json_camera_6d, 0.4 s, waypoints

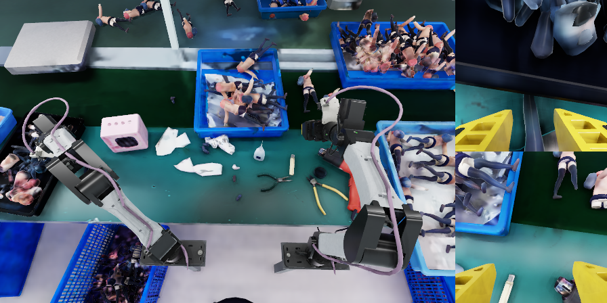R 300 -85 851, -11 -26 96, 99 -13 8, 67. L -583 35 948, -41 35 84, -3 -93 37, 35. Camera 890, -1 -47 -88
{"right": {"position": [0.300, -0.085, 0.851], "rotation": [-0.109, -0.956, -0.272, 0.988, -0.134, 0.075], "gripper": 0.067}, "left": {"position": [-0.583, 0.035, 0.948], "rotation": [-0.911, -0.126, -0.392, -0.032, -0.927, 0.374], "gripper": 0.035}}

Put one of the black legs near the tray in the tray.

{"right": {"position": [0.301, -0.085, 0.852], "rotation": [-0.111, -0.956, -0.271, 0.988, -0.137, 0.076], "gripper": 0.067}, "left": {"position": [-0.582, 0.045, 0.969], "rotation": [-0.922, -0.143, -0.361, -0.004, -0.926, 0.377], "gripper": 0.034}}
